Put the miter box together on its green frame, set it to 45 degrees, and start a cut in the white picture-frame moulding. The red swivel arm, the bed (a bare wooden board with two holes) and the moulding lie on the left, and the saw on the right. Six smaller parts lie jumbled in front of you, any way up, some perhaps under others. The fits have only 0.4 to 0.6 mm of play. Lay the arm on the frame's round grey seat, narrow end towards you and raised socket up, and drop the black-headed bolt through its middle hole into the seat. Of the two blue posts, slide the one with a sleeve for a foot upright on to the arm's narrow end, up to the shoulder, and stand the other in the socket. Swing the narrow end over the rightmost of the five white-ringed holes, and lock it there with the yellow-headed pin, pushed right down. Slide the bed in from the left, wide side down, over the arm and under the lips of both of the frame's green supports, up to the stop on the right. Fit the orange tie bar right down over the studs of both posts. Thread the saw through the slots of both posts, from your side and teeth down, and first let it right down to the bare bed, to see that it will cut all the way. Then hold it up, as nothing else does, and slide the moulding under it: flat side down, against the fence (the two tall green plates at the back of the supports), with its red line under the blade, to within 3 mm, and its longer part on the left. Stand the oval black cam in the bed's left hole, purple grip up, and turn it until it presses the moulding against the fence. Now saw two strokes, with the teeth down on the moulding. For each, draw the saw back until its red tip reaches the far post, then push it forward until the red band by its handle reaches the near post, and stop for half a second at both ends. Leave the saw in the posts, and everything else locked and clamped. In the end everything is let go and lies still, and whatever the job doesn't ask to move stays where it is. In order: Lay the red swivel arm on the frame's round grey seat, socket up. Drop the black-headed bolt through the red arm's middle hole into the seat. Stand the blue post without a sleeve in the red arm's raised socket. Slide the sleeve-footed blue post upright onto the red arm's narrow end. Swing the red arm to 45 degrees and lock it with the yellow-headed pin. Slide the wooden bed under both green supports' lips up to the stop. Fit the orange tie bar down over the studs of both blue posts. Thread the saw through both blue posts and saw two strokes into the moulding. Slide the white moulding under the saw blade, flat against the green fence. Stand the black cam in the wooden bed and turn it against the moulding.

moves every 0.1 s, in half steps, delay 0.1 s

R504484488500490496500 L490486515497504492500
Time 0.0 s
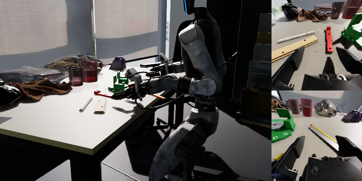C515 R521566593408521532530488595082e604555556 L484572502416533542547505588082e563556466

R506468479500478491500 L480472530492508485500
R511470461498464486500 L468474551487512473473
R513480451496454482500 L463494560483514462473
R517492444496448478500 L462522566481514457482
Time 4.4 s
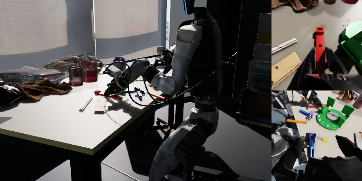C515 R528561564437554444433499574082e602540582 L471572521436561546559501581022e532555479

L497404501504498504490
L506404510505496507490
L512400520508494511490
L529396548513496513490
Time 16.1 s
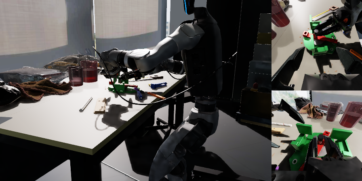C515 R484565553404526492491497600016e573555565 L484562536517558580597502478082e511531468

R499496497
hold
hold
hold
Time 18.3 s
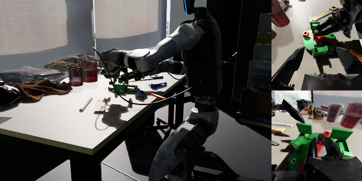C515 R484566553403523490489497599016e574555566 L484562536517558580597502478082e511531468

R501508503
R503508504
R502504501
hold
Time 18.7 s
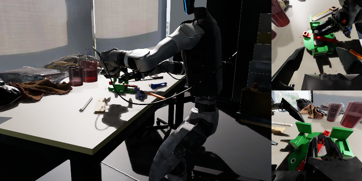C515 R484567554403524490489497599016e574555566 L484562536517558580597502478082e511531468

hold
R504500497
R504500496
R504500496
R502504496
R501506498
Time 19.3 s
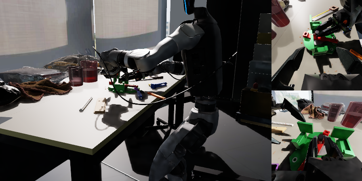C515 R485567553404524489488497599016e574555566 L484562536517558580597502478082e511531468

R500506500
R501508498
R502506496
R500506500
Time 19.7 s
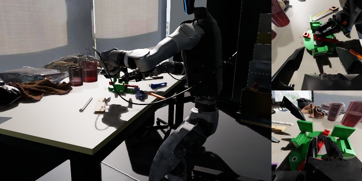C515 R485568553404524489488497599016e574555566 L484562536517558580597502478082e511531468

R499504506
R499504502
R500504496
R500504500
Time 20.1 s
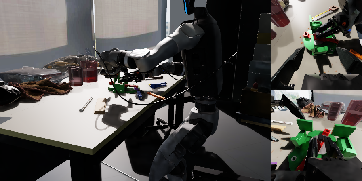C515 R485568553404524489488497599016e575555565 L484562536517558580597502478082e511531468

R497506501
R497504501
R499504502
hold
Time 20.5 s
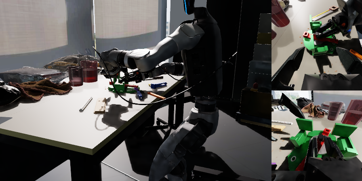C515 R485569553404524489488497599016e575555565 L484562536517558580597502478082e512531467

hold
R499506502 L496474489515484492500
R500510500 L494450477531468487500
R500512500 L503434463545458482500
R500510500 L510426462548458484500
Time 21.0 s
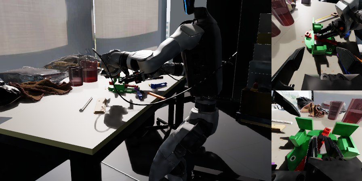C515 R485570553404524489488497599016e575555565 L485557530506543590600494496082e518533459

R500506500500498500514 L526430457550458485500
R500502500500498500510 L534432454551458488500
R500502500501500498507 L544436448550456489500
L548438444549456491500
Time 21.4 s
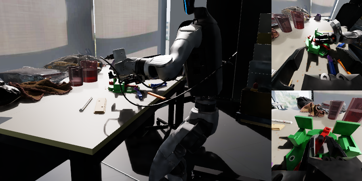C515 R485570553404524489488497599026e575555566 L492551520483519597595479521082e537535447

R515482496503494495500 L559446440549456491500
R530462490505488494500 L565454437548456493500
R534452477510476489500 L579466432547458492500
R532458467514466485500 L590478429542460492500
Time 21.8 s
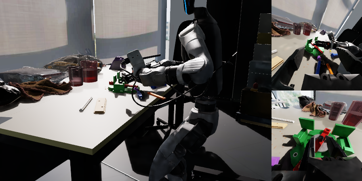C515 R488565552405528484481493598026e575553569 L502546509458496591585463538082e559535444

R529472461520456479500 L604492427539466493500
R530482454522452478500 L614504429536468491500
R531496451524448474505 L579508459521482493500
R531502451525448472505 L540506487509496496500
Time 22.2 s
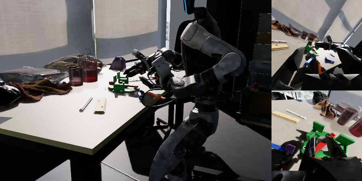C515 R492560543420545461449481584029e568545577 L518546496439479576574451546082e582532449

R531508455526448471506 L516502504
R530510457526448471500 L513506502
R530514462526450471505 L513506502501502494500
R529516465528452471500 L513506502499502493500
